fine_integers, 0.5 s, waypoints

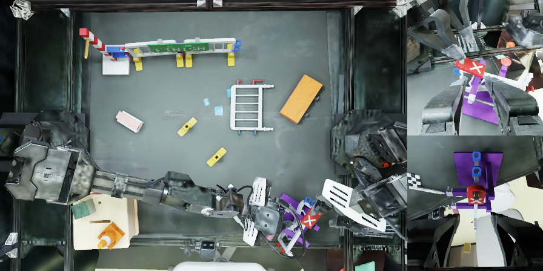R -175 -280 185, -43 27 -86, -53 -85 -1, 43. L -174 -200 186, -24 -91 -33, -97 22 10, 21. Camera 8 -8 853, 2 3 -100, 0 -100 -3
-17465,-28025,18538,-27857,7882,7568,4320,-17390,-19966,18615,13003,-15135,8015,2090

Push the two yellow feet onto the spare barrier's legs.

-17361,-28169,18284,-27921,7890,7534,4432,-676,-13993,7969,17507,-19065,5309,2196
